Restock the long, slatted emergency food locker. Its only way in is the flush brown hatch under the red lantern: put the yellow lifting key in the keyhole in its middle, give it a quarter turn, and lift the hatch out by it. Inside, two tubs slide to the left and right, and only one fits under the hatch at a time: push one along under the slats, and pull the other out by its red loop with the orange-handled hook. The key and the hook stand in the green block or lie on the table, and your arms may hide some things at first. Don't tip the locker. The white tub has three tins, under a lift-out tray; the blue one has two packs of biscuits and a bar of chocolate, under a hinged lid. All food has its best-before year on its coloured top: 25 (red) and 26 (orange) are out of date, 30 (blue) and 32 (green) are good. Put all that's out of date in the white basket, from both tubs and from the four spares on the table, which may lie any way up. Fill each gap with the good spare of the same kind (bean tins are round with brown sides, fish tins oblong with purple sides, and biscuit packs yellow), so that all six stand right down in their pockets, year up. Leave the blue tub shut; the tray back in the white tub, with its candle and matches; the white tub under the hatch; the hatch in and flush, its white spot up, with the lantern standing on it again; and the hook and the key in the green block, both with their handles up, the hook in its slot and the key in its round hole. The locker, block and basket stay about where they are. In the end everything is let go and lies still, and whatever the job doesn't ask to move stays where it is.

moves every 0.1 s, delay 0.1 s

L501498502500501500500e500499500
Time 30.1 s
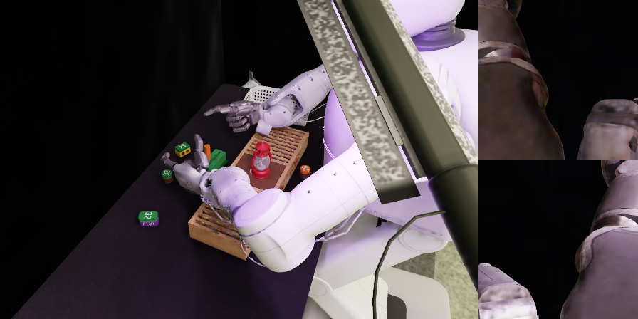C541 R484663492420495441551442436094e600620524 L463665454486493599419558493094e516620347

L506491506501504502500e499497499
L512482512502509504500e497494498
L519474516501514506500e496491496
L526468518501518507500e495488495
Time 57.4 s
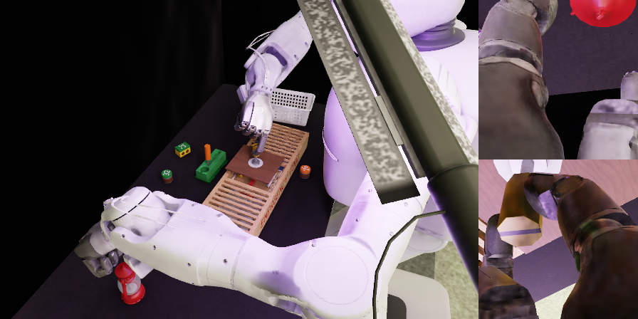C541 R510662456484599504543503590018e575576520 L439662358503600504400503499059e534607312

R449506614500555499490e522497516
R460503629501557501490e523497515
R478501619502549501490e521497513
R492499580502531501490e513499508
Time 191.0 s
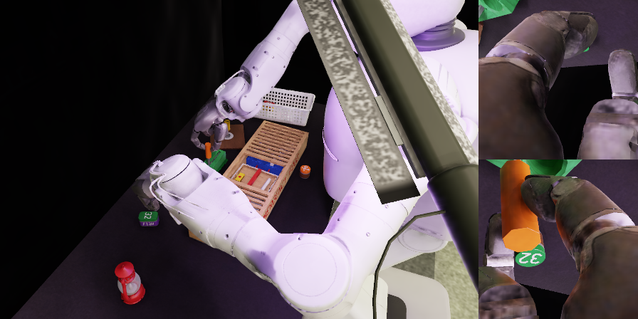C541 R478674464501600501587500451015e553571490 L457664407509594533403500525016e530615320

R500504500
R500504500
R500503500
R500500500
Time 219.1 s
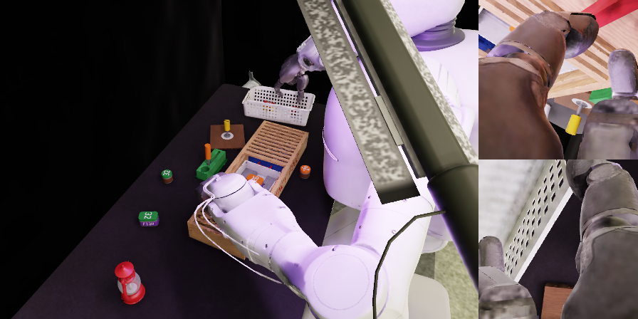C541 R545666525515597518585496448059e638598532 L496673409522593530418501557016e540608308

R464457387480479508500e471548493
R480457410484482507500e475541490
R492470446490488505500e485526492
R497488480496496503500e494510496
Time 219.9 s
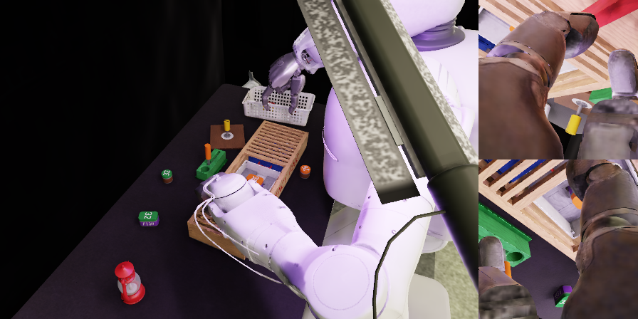C541 R535649487502600496596497472059e627617528 L496673409522593530418501557016e540608308

R495507496499500500500e496507497
R484526482494502502500e489524489
R474546463490504505500e484542478
R473558446488504505500e482551467
R478558434488502505500e484550460
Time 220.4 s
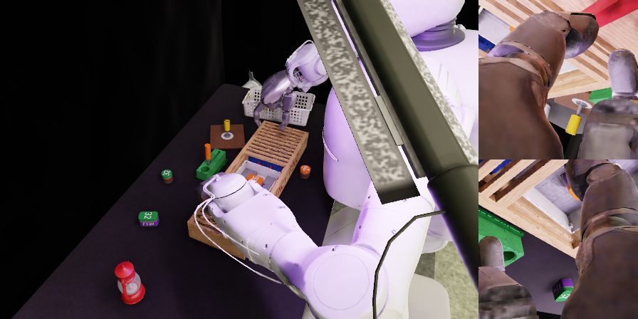C541 R525667473496599484595499468059e623628521 L496673409522593530418501557016e540608308

R485547435490501505500e488541461
R493528454494500503500e493525472
R498510481e498510488
R499502497
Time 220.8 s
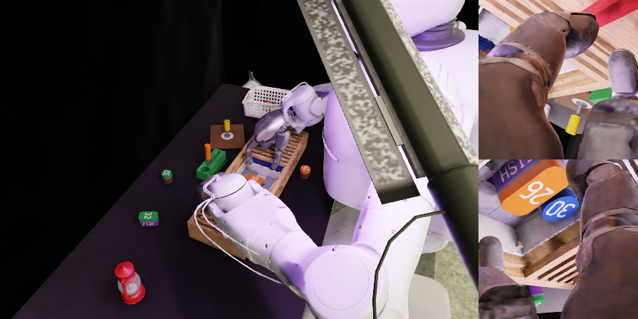C541 R521680455492597475595500467059e619641510 L496673409522593530418501557016e540608308

hold
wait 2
R495512494502500499500e492506493
R485532482508501497500e476515478
R484534477510500497500e472515474
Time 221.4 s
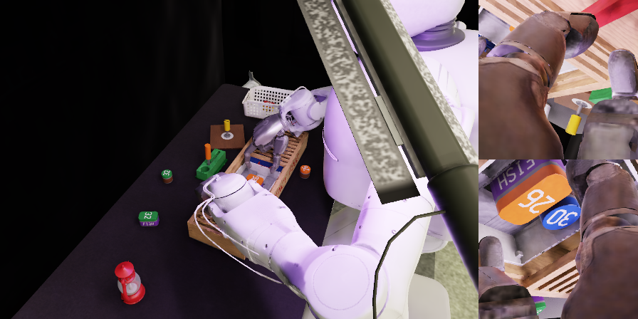C541 R518687452493598481594500466059e616643507 L496673409522593530418501557016e540608308

R492515486505499499500e485507487
R498502497
hold
hold
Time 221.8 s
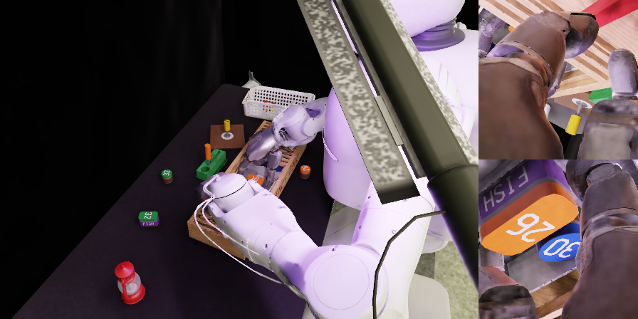C541 R516690448494599485594500467059e611646502 L496673409522593530418501557016e540608308

hold
R500500501500500500469
R500500500500500500469
R500500500500500500483
R500500500500500500483
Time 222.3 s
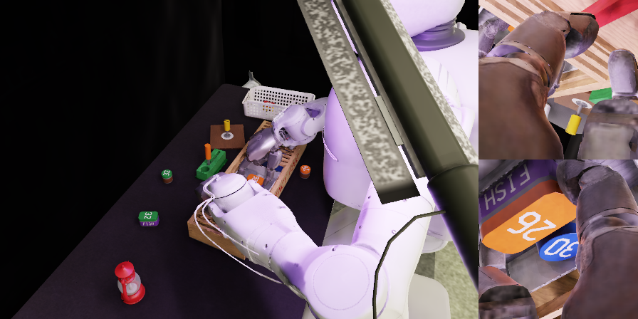C541 R516690448494599485594500467050e611646502 L496673409522593530418501557016e540608308

R500500500500500500483
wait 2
R500489500
R500478500
R500470500e504508487
R500466500e505512480
R500471499
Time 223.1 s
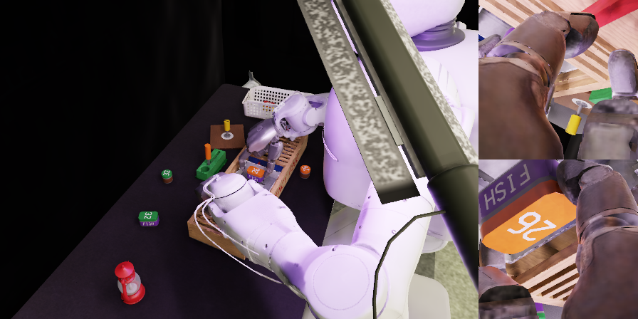C541 R516679449495599486594500467050e611648499 L496673409522593530418501557016e540608308

R500478499
R500489499
R500497499
hold
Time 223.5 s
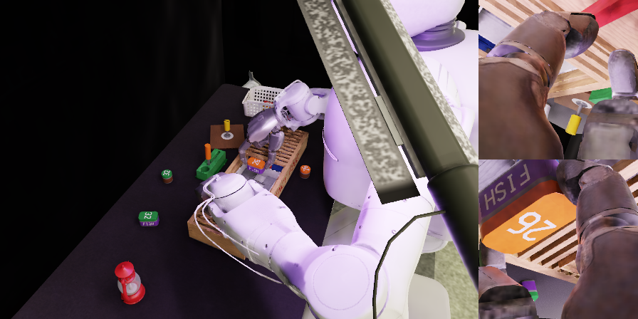C541 R516673448494599485594500467050e611649496 L496673409522593530418501557016e540608308

hold
R500500504e501499503
R502501512500498499490e502493514
R504502523499496498490e503484529
R506500536500495497490e506475540
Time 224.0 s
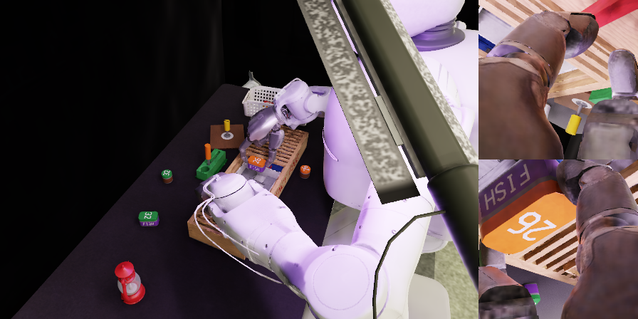C541 R517673453496599484595499470050e613645503 L496673409522593530418501557016e540608308

R509496547500495497490e510466546
R510490554499496497490e514457548
R512483558498498497490e518451546
R513475559498499497490e522447540
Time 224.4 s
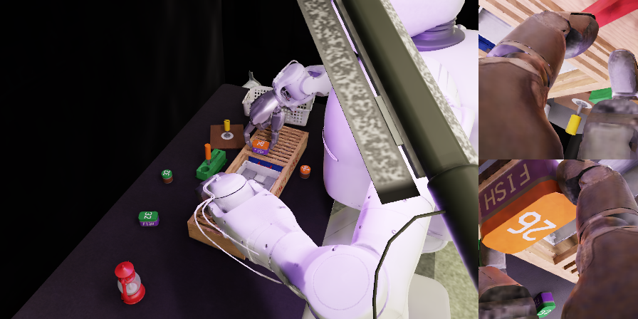C541 R522669475502598482597493476050e618629520 L496673409522593530418501557016e540608308

R514469556497501499490e524447532
R514467550497502500490e526450524
R512468541497502501490e523457515
R510474530498502501490e519468509
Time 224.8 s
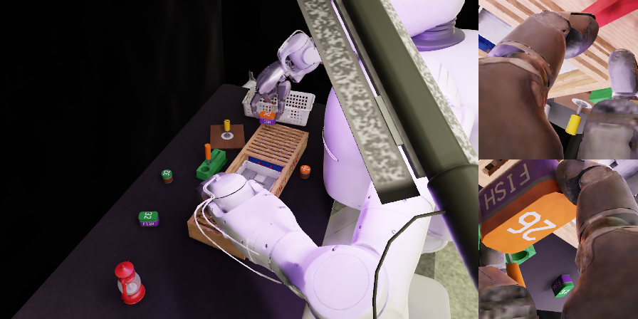C541 R528656495503597477596491475050e627610531 L496673409522593530418501557016e540608308

R506484518e512481504
R502493506e504493501
hold
hold
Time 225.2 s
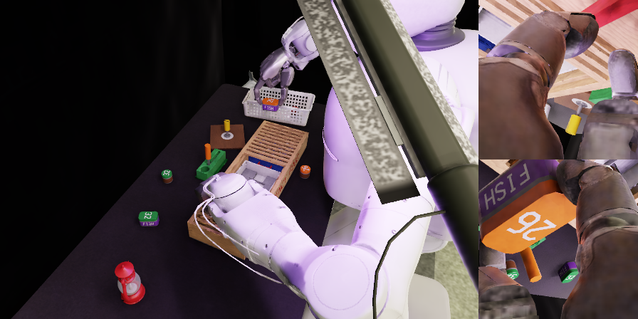C541 R529652500502597477596492474050e632603533 L496673409522593530418501557016e540608308

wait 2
R506513528505506500490e511493500
R526538590518516498490e530476499
R550546634529520495490e538461498
R551529609526513495490e527464497
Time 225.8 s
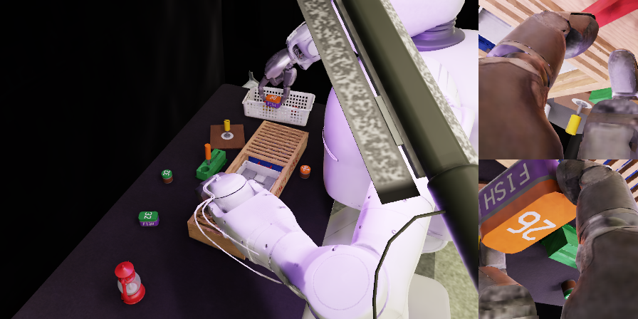C541 R540664532503600500589498455050e638597533 L496673409522593530418501557016e540608308

R526510548512504497490e511483498
R505501509
hold
hold
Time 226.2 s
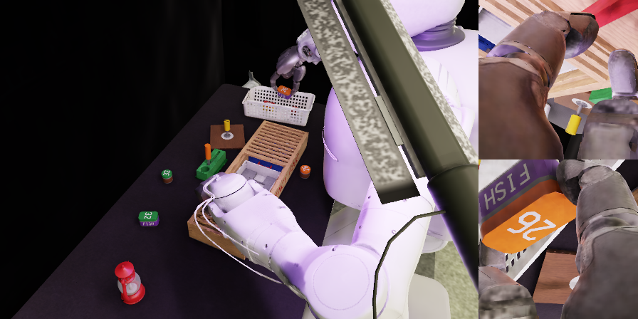C541 R546667544506599510588500452050e642592532 L496673409522593530418501557016e540608308

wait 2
R499522503e495512500
R499563503e486534499
R501573496e485539498
R501538494e492520498
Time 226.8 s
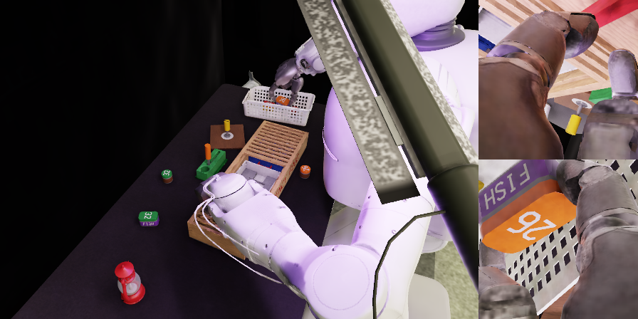C541 R547686545506599511588500452050e640598532 L496673409522593530418501557016e540608308

R500507499
hold
hold
hold
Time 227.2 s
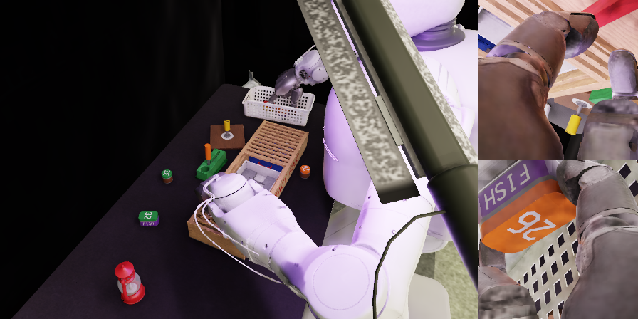C541 R547688544506599511588500452050e638602532 L496673409522593530418501557016e540608308

hold
R500500500500501500514
R500500500500501500514
R500500499500500500511
hold
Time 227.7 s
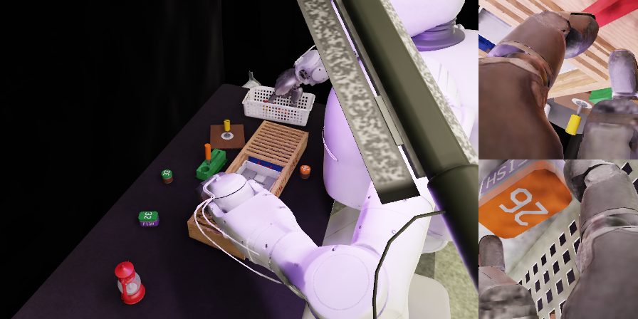C541 R546688544506599511587500451058e639602532 L496673409522593530418501557016e540608308

hold
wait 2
R500488500
R500476501
R500467502
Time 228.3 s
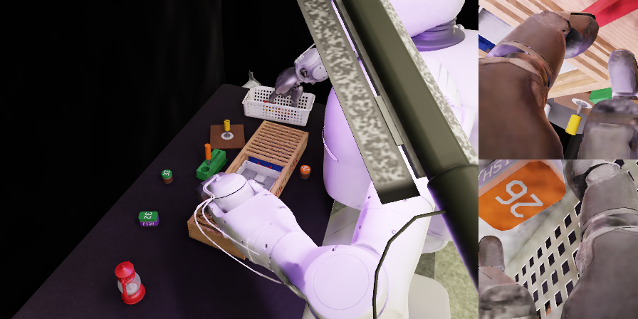C541 R547683544506599511587500451058e640599532 L496673409522593530418501557016e540608308

R500464500
R500469500
R500476501
R500488500
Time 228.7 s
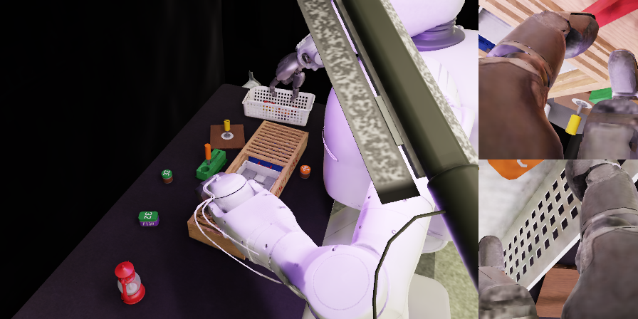C541 R547671544506599511587500451058e642593532 L496673409522593530418501557016e540608308

R500497500
hold
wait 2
L499484502
L497469503
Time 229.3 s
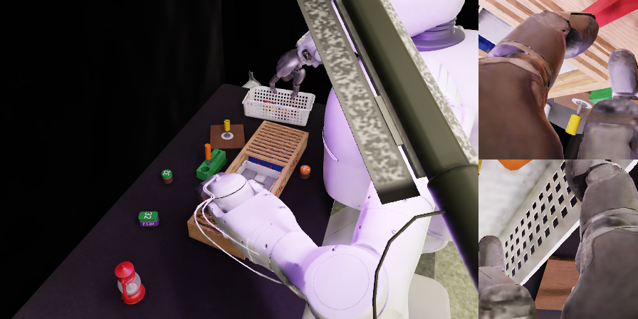C541 R546670544506599511587500451058e642592532 L496671409522593530418501558016e539607308

L489460508499500500522
L483457512499500500522
L484463513501500501523
L487472511501500500513
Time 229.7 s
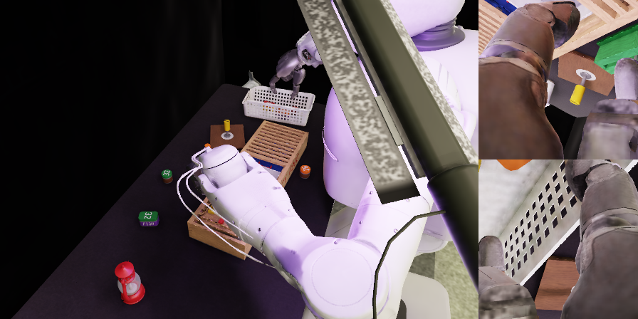C541 R546670544506599511587500451058e642592532 L491654413522593530418501558042e537606309

L494486506500500500507
L498496502
hold
hold
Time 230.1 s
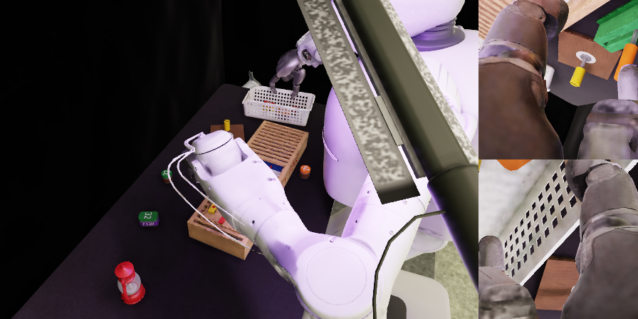C541 R546670544506599511587500451059e642592532 L489650415522593530418501558047e535608312

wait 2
L497502501500499500500e499502501
L489505503501497499500e497506505
L479510506502495499500e494512510
L470515509503493498500e491517516
L465521513504491498500e488520522
